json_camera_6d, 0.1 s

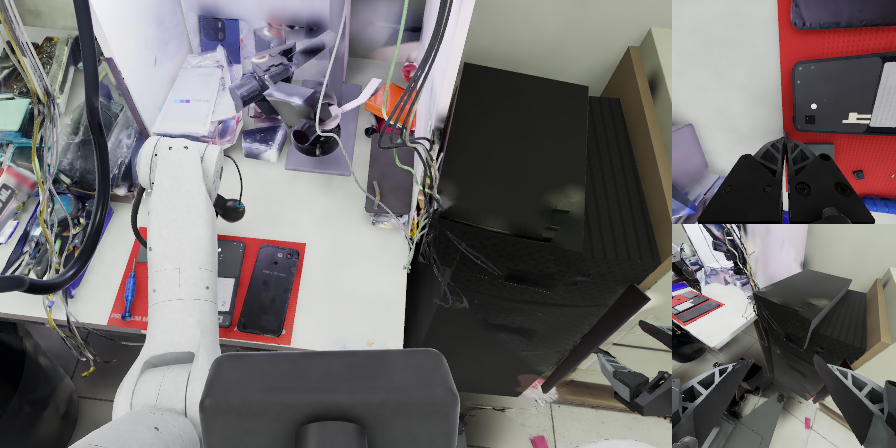R 381 153 744, -35 -32 88, 91 -34 24, 82. L -239 10 998, -13 33 93, -13 93 -35, 0. Camera 872, 2 -53 -85
{"right": {"position": [0.381, 0.153, 0.744], "rotation": [-0.226, -0.885, -0.407, 0.909, -0.341, 0.239], "gripper": 0.082}, "left": {"position": [-0.239, 0.010, 0.998], "rotation": [0.982, 0.170, 0.078, -0.132, 0.927, -0.350], "gripper": 0.000}}

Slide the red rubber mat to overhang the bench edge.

{"right": {"position": [0.381, 0.153, 0.744], "rotation": [-0.226, -0.885, -0.407, 0.909, -0.341, 0.239], "gripper": 0.082}, "left": {"position": [-0.239, -0.001, 1.007], "rotation": [0.981, 0.176, 0.084, -0.137, 0.927, -0.349], "gripper": 0.000}}
